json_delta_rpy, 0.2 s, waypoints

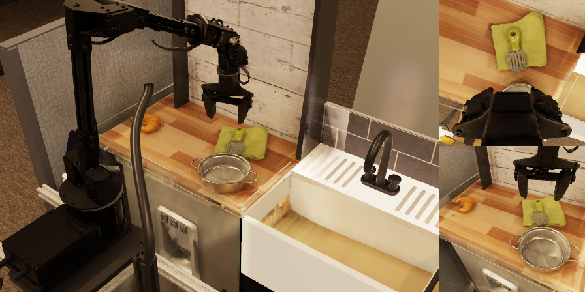R 304 -42 115, 8 6 -100, 34 -94 -3, 49. Camera -404 -591 673, 64 51 -58, 62 -78 -1

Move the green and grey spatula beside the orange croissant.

{"arm": {"position": {"x": 27.4, "y": 10.9, "z": -25.3}, "rotation": {"roll": -1.3, "pitch": 1.9, "yaw": 3.0}, "grip": 0.87}}
